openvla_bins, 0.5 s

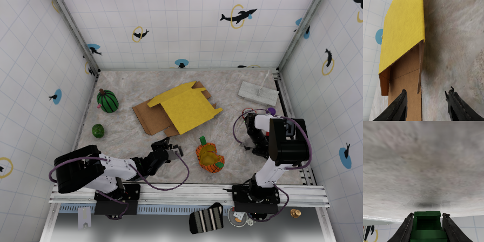R 416 163 956, 56 64 52, 50 -77 40, 29. L -62 103 955, 36 -50 79, 30 86 41, 39. Camera 946, -3 -50 -87

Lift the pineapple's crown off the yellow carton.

128 128 128 129 128 128 66 128 128 128 128 128 128 105
